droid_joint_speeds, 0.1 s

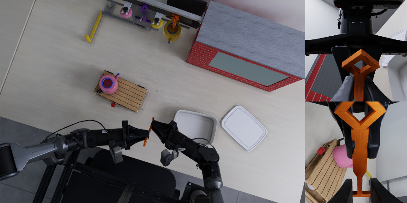R joints 22 77 -33 -81 -53 -11, 215 -29 233, 22 93 -29, 49 15 86, 20. L joints -52 72 -21 22 -45 44, 173 -8 252, 40 -92 -6, -49 -15 -86, 11. Camera 180 -35 1232, 12 4 -99, 34 -94 0

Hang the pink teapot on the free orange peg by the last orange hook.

[-0.41, -0.32, 0.21, -0.25, -0.23, 0.21, 0.80, 0.00, 0.00, 0.00, 0.00, 0.00, 0.00, 1.00]
